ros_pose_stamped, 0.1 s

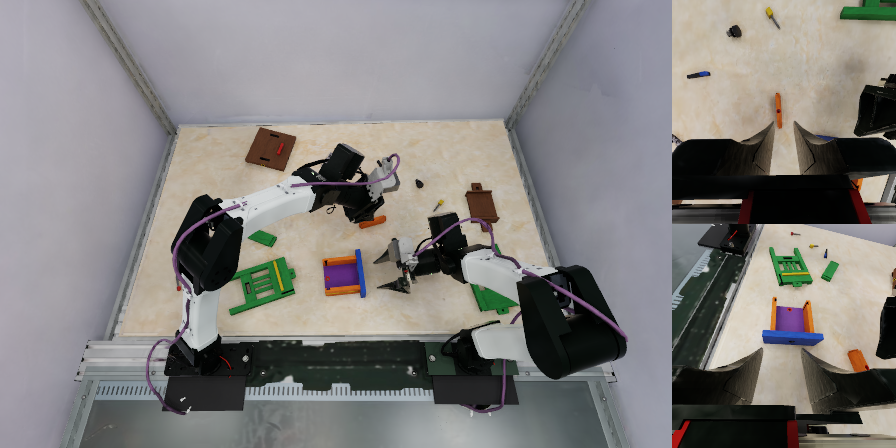R 186 -103 72, -6 95 -32, 99 10 11, 59. L 349 -85 97, 18 -69 -70, -97 -24 -1, 29. Camera -108 -19 862, 48 3 -88, 0 -100 -3
right_pose: {position: {x: 0.1860, y: -0.1028, z: 0.0719}, orientation: {x: -0.521, y: -0.624, z: -0.424, w: 0.399}}
right_gripper: {position: 0.0594}
left_pose: {position: {x: 0.3486, y: -0.0852, z: 0.0969}, orientation: {x: 0.723, y: -0.571, z: 0.310, w: 0.236}}
left_gripper: {position: 0.0285}

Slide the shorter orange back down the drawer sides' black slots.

right_pose: {position: {x: 0.1858, y: -0.1028, z: 0.0719}, orientation: {x: -0.521, y: -0.624, z: -0.424, w: 0.400}}
right_gripper: {position: 0.0597}
left_pose: {position: {x: 0.3582, y: -0.0965, z: 0.0843}, orientation: {x: 0.742, y: -0.568, z: 0.289, w: 0.210}}
left_gripper: {position: 0.0280}
